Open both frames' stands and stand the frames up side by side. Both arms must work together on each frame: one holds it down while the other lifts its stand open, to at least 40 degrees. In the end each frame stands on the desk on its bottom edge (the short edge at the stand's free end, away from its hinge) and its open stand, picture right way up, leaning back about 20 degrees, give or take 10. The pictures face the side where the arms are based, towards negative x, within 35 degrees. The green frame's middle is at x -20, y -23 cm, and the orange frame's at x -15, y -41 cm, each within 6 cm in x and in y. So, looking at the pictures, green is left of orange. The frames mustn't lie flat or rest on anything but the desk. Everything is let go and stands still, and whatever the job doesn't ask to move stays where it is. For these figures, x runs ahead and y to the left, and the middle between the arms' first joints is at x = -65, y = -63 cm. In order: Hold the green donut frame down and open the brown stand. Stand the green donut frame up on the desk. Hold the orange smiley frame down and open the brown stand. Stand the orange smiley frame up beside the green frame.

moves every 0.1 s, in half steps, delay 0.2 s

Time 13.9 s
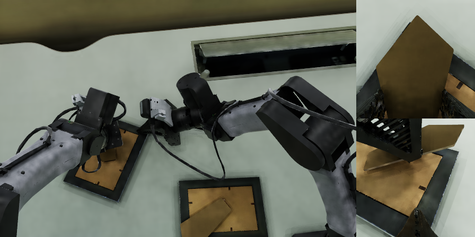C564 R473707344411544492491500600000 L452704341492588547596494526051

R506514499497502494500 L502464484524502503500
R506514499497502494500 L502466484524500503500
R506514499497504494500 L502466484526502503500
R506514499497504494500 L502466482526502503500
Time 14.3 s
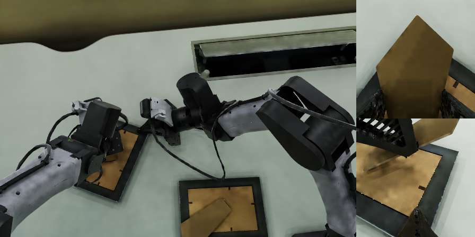C564 R473707344411544491491501600000 L452702340491582556596493526051

R506514499497504494500 L502466482526502503500
R506514499497504494500 L502468484524502503500
R506514501497504494500 L502472488516502502500
R506514501497504494500 L499476490510502501500
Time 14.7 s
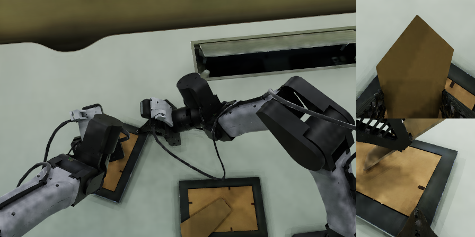C564 R473707344411544491491501600000 L452700339489573567597492525051

R506514501497504494500 L501480490
R506514501497504494500 L501480490
R506514501497504494500 L501482492
R506514501497504494500 L501482492
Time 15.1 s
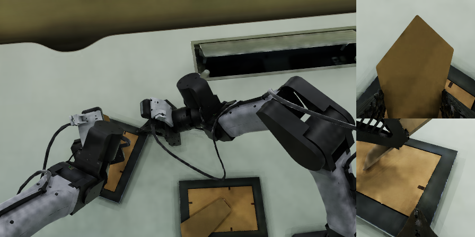C564 R473707344411544491490501600000 L452699338489570570597491524051

R506514501497504494500 L501482492
R506514501497504494500 L501486494
R506514501497504494500 L500490498
R506514501497504494500 L500492502
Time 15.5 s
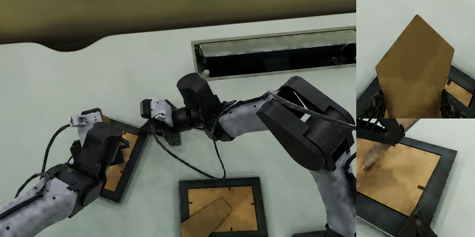C564 R473707344411544491490501600000 L452698337490570571597491523051

R506514501497504494500 L498494504
R506514501497504494500 L498494504
R506514501497504494500 L499494506
R506514501497504494500 L499494506
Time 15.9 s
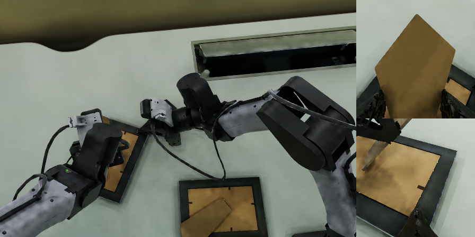C564 R473707344411544491490501600000 L453697336490570570597490523051

R506514501497504494500 L499496506
R506514501497504494500 L499496506
R506514501497504494500 L499496506
R506514501497504494500 L499496504
R506514501497504494500 L499496504
R506514501497504494500 L499494506500500500519
R506514501497504494500 L499496504500500500519
R506514501497504494500 L499494506502498498513
R506514501497504494500 L503494508
R506514501497504494500 L503492508504498497500
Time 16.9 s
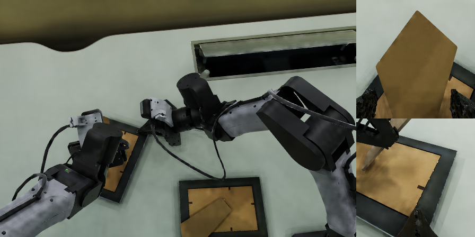C564 R473707344411544491490501600000 L452698336490571569597492522069

R506514501497504494500 L503492508504498497500
R504514501497504494500 L502498514
R506514501497504494500 L500504518
R506514501497504494500 L499508522
R506514501497504494500 L499512524
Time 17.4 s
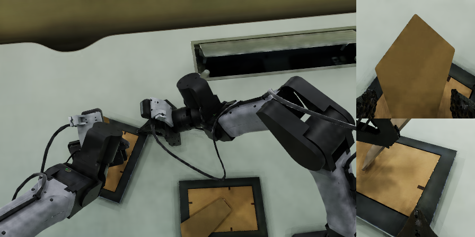C564 R473707344411544491490501600000 L452697337490571570597492522069

R506514501497504494500 L501512522
R506514501497504494500 L503510523
R506514501497504494500 L503510523
R506514501497504494500 L504508517
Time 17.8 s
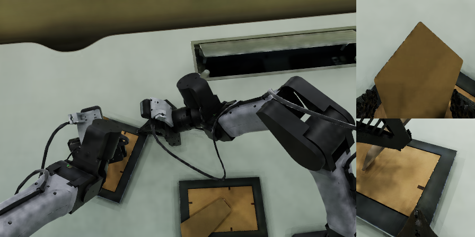C564 R473707344411544491490501600000 L451699339488571570597492524069

R506514501497504494500 L506506513
R506514501497504494500 L509506507
R506514501497504494500 L509506507
R506514501497504494500 L507506505
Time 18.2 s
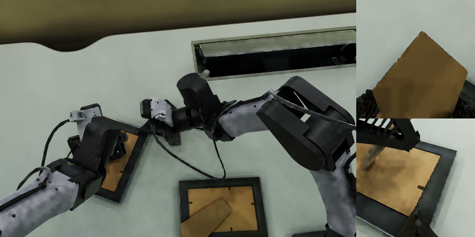C564 R473707344411544491490501600000 L451699340488570570597492524069

R506514501497504494500 L507508505
R506514501497504494500 L505506505
R506514501497504494500 L504504502
R506514501497504494500
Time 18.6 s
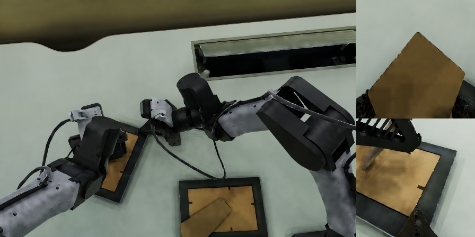C564 R473707344411544491490501600000 L452699341489570571597491523069

R506514501497504494500
R506514501497504494500
R506514501497504494500
R506514501497504494500
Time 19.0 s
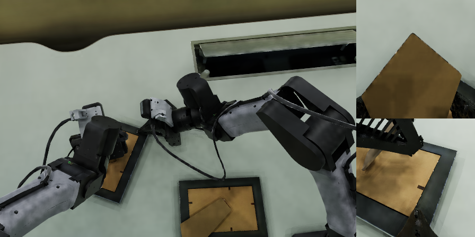C564 R473707344411544491490501600000 L452700341491570571597490523069

R506484501497504494500 L498502498500500500460
R506454501497504494500 L498502498500500500460
R504432501497504494500 L500502498500500500460
R509408507518498502500 L500502498500500502460
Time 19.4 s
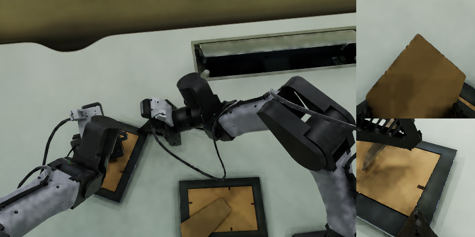C564 R474707344412546491491502600000 L452700341490570571597490523053

R512386516539492511500 L500502498500500502460
R506364517550488518514
R490340519555486527508
R472350517549486530513
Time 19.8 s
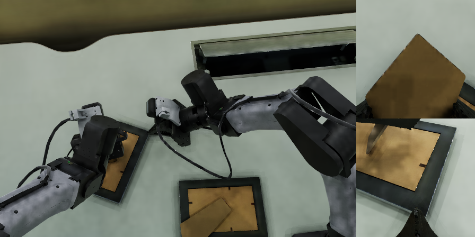C564 R481707343418557493496505600001 L452700341490570571597490523054

R463356509550484533506
R462364501553484531505
R459364493556482531508 L496474501496498499490
R451354488562482534508 L494450503492498499490
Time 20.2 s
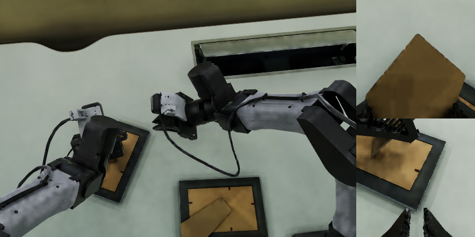C564 R484699344418558499494493600015 L452700341490570571597490523054

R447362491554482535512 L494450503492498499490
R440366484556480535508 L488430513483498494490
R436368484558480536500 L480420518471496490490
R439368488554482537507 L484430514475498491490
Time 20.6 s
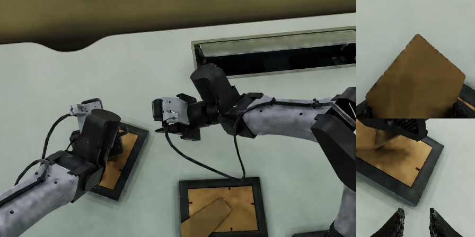C564 R485695343419559504490481598028 L451697342489573567597493524054

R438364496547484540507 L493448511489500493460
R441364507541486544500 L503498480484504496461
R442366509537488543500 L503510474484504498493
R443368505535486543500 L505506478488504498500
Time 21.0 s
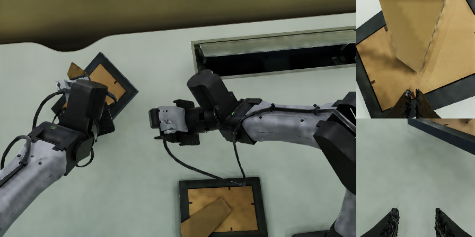C564 R484696340420560506486473595036 L449686347490577563596491527004

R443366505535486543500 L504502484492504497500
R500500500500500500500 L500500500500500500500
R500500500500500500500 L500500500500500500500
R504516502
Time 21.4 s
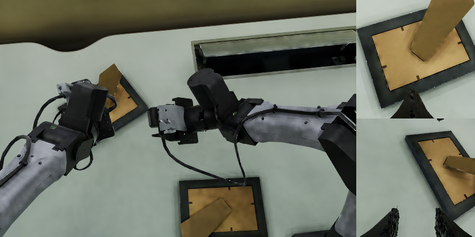C564 R483691340418557508486468594036 L449688344490580559596492527000

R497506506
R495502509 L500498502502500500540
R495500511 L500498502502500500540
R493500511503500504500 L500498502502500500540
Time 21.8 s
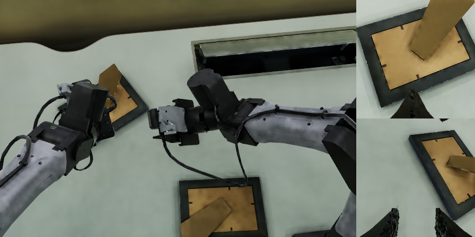C564 R484692339420559506485470594036 L449688344490581558596492527014

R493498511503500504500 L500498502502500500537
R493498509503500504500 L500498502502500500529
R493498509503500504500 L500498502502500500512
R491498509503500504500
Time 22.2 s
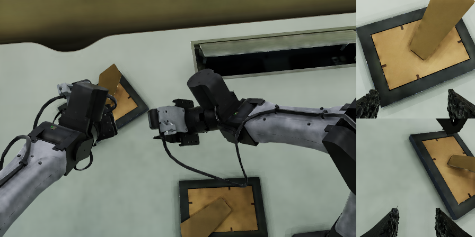C564 R484692339420559506485470594036 L449688344490581558596492526075

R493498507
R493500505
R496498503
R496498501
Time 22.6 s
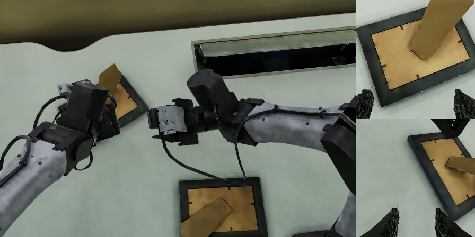C564 R483692339419558507486469594036 L449688344490581558596492526075

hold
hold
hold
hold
